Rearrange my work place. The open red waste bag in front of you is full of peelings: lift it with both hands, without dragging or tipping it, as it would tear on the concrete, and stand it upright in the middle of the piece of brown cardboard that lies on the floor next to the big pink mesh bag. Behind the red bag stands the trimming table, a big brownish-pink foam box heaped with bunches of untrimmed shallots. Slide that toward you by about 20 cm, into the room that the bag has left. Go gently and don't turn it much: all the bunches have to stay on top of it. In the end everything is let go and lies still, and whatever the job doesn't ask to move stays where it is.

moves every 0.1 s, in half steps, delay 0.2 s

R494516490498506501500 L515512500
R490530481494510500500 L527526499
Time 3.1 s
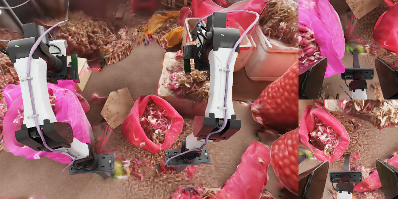C558 R549637372495587548600501508087 L413640363496589545600501507087

R477562459489524501500 L559554496498496501500
R470578441489536501500 L582566496501492504500
R465596425489550501500 L600580496504488507500
R466606423487560501500 L604588504508482508500
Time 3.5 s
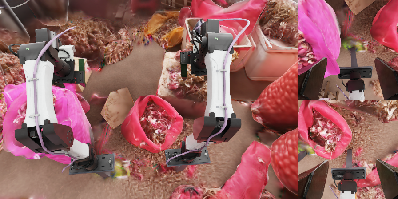C558 R545649366496592539600503503087 L423649361499592538600500503087

R465616427487568501500 L605594510510478509500
R464620429485572500500 L605594516511476507500
R464622429486572499500 L607596519513474505500
R462620431488574499500 L608598521511472505500
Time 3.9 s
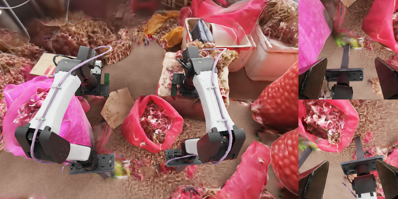C558 R537670350504597524598501479087 L443668358495594534600505501087

R462622431488574499500 L612608522507472504500
R460624430487574501500 L612612520507474504500
R465626444489568501500 L600616519509476504500
R468626455494560500500 L586618518510478502500
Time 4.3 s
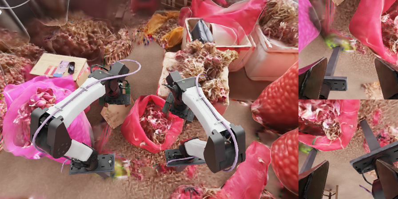C558 R530692336511599509588494452087 L463686357491594532600508505087

R476612480500546502500 L553610520510480501500
R479600495501532504500 L528602519510482501500
R483574508505522505500 L512576519510488501500
R485554511507512506500 L506556518510492501500
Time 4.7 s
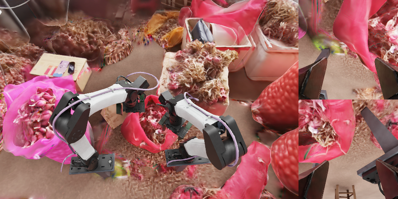C558 R528712329515599501575489435087 L474705357488594531599509511087

R490530508505508505500 L502530517510494501500
R493514502501506502500 L499514514508494502500
R497504495 L496508509505496503500
R501502488 L491506504503496505500
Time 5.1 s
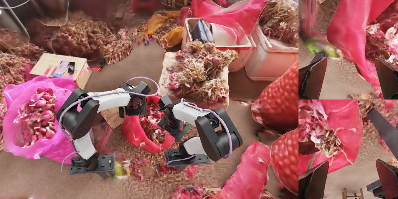C558 R526718332512599504573494432087 L475711358489594533599507514087

R504502484494502499500 L489508501502496507500
R504500484494502499500 L488508499502496509500
R506500485494502499500 L488508499500498508500
R506500485494502499500 L490506498
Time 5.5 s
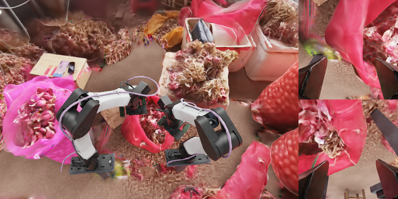C558 R525719332511599505572495431087 L475711359488593535599507515087

R506500485494500499500 L495502497
R505500487 L497500497
R505498489 L497500495
R504498493 L499500496
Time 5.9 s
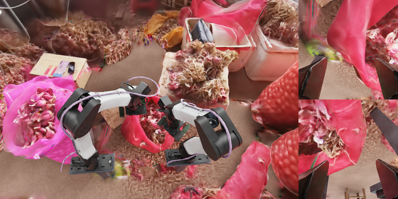C558 R525719331511599504572495431087 L475712360486593535598509516087

R503498495
hold
hold
hold
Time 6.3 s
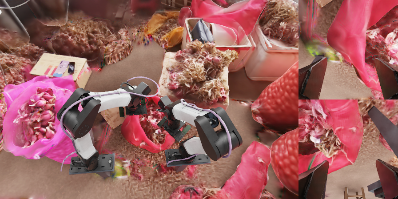C558 R526719330512599502572493431087 L475712359486592535598509516087

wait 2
R500516502 L498518500
R500534502 L500536500
R497566503 L500566500
R491588512505500503500 L506586508
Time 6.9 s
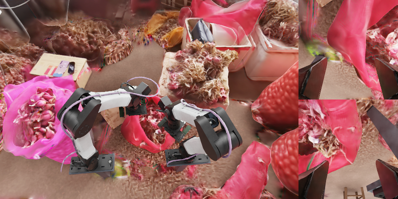C558 R527720328513599500572491431087 L474714358485593534598511515087

R484590523511500507500 L513584514506500493500
R477580535516500510500 L519572521511500490500
R475564541518500511500 L513566516508500494500
R486558530515500506500 L511552513506500493500
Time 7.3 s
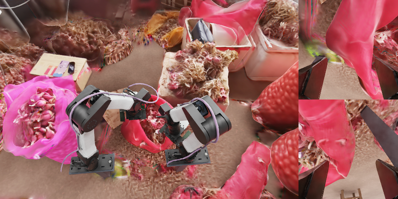C558 R527732326513599497572488431087 L473727358484593533598512515086

R485536533515500506500 L517524521508500492500
R486526531516500504500 L517510521508500492500
R488520530516500504460 L515500516508500492460
R488516530516500504460 L511498513506500493460
